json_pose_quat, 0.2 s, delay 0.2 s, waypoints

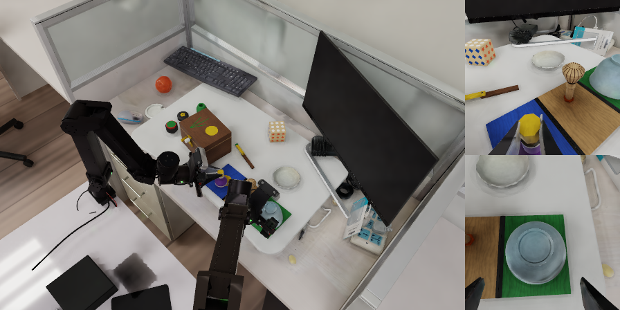R 287 -179 77, 64 -2 -77, -3 -100 0, 86. L 295 24 77, 82 -51 -25, -53 -85 0, 20. Camera -150 -491 1063, 43 43 -79, 71 -70 0
{"right": {"position": [0.287, -0.179, 0.077], "rotation": [0.007, 0.940, -0.015, 0.342], "gripper": 0.086}, "left": {"position": [0.295, 0.024, 0.077], "rotation": [0.166, 0.761, -0.217, 0.589], "gripper": 0.020}}

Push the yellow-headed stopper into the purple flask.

{"right": {"rotation": [0.007, 0.941, -0.014, 0.339], "gripper": 0.087}, "left": {"position": [0.294, 0.024, 0.069], "rotation": [0.170, 0.762, -0.219, 0.585], "gripper": 0.032}}
